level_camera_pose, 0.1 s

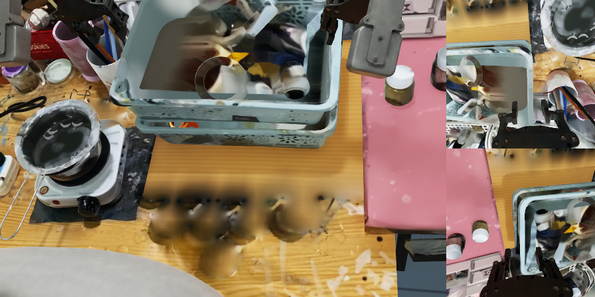R 49 503 473, -26 95 15, -95 -28 14, 40. L -289 486 540, 17 98 7, -97 15 18, 40. Camera 688, -19 82 53, 97 23 0
R512626368474595515405472514040 L428622385517598507403515518040

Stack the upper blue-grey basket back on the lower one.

R512626368475596515405473513040 L427621385516598508403514518040
